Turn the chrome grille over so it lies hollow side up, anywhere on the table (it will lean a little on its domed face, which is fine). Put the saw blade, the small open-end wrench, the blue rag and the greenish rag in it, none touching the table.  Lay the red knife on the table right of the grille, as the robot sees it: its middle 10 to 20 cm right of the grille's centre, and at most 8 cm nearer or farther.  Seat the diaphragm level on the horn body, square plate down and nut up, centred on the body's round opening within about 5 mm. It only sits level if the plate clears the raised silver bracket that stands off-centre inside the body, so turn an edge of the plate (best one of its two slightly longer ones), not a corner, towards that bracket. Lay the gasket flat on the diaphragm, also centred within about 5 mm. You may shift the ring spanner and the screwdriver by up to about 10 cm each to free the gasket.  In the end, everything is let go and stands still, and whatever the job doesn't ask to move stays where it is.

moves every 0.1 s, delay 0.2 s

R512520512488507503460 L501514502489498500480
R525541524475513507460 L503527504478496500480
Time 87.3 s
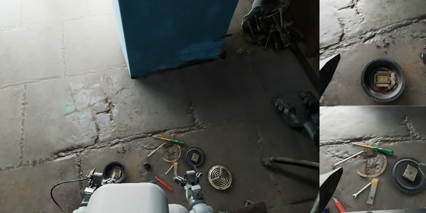C562 R538807322485558580598500518101e569734180 L434806320510558581599501487102e413734175

R532542537473516508467e519552570 L506524512477495499485
R534542539473517507486e574528599 L506524513478494499495e400523584
R534549536470515506500e588509616 L504527511477496501500
R537557534465516507500e579496631 L501538502470497503500e386499632
R546562537461518507500e562487641 L497546498464496504500e414498642
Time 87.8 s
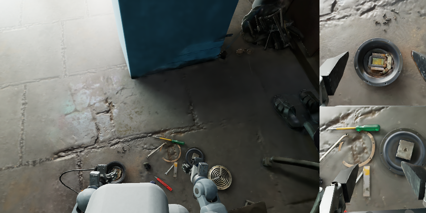C562 R548824331489582556598518492061e578747203 L437818323506580559600496495082e403745194

R555565540458521506500e545477648 L490550497460495506500e441496642
R550545531470516502500e527479607 L483537497469497507500e463493606
R543522522483510498500e514483562 L479521500480498507500e479492567
R526506511496504496500 L482506505493500505500e491494528
R500504497 L496502501
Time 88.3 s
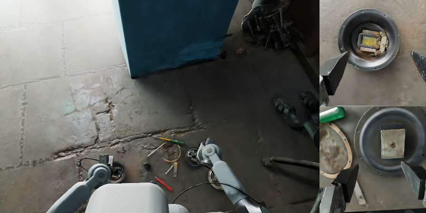C562 R560845343484597516590521462061e599745248 L440833322503597524600497502082e379747235

R498502497
hold
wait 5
R499516502502498502500
R497532504504496503500
R499529500
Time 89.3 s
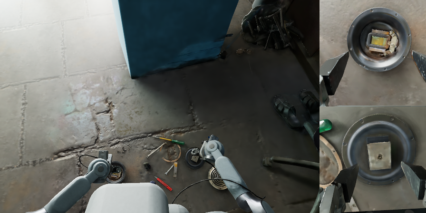C562 R563847345486598515590519461061e601743252 L437834323500598520600499502082e377746242

R500516500e505492515
R501503505e508489514
R504500503
R501500502
R501499503
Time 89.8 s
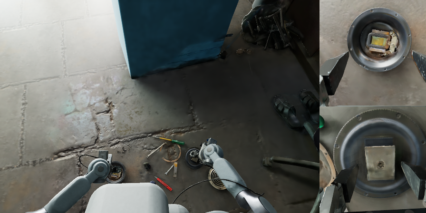C562 R562856345483597517591522464061e601743255 L437834323500598520600499502082e377746242

R501499503
R500499502
hold
hold
R501500500500500499460 L506494502500501491500
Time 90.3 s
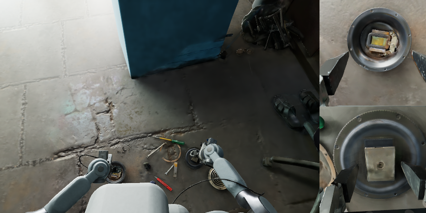C562 R562856345483597517591522464061e601742256 L437834323500598520600499502082e376745242

R501500500500500499460 L512488504500501482500
R500500500500500500460e508490509 L509484506499501480500
R499500500500500500462e510487512 L512485505499502479500e471465508
R500492500500500500462 L510486507499502480500e474466510
R500485500500500500462 L509487505499502480500
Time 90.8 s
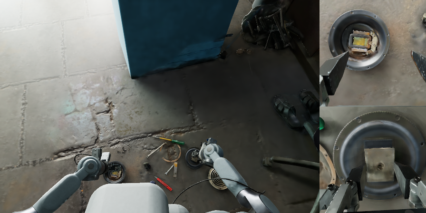C562 R562856345484597517591522464039e603740257 L443829324525595518597474500082e369737242

R496468499 L510487505499502480500
R492456498e523471505 L508488505498501480500e487477513
R473457496502496513490e526466503 L508488506498501480500e489480516
R460465493503492523490 L508489506498502480500
R454474485501492526490 L509489505499502480500
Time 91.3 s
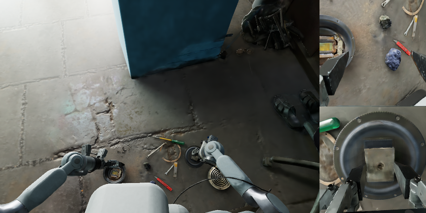C562 R559843345480596518590525465039e608734257 L451821326561578513579439498082e360724247

R451475484501493527490 L508489506499501480500
R451474486502493527490e508487504 L510489506498502480500e503502521
R454475486501493526490e507484514 L511489506498502480500e506506524
R454476486501492525490 L510490507499502480500
R453476487501493526490 L511491506498502480500
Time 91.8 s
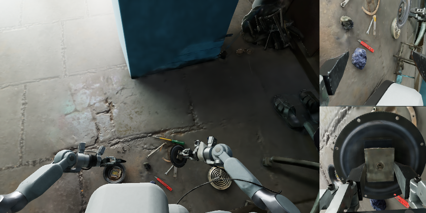C562 R532827341436575517572566481039e613727256 L458812328586550507550414498082e360723255

R453476487501493526490 L511490507498501480500
R454476487501492526490 L510490507499501480500
R454476489501493526490 L510490507498501479500e523519529
R455477490501493526490 L511490507498502480500e527518533
R455476490501493526490e468522527 L505498505499501490500
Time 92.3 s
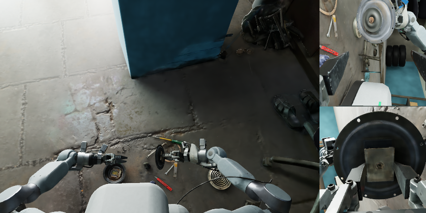C562 R505813335407535507535594495039e609729266 L465804330599513503513401500082e368731265

R455475491502493526490e462521531 L501504503
R477488497502496514490 L498502501
R498501501 Le499496506
R510503505 Le499496506
R505499503
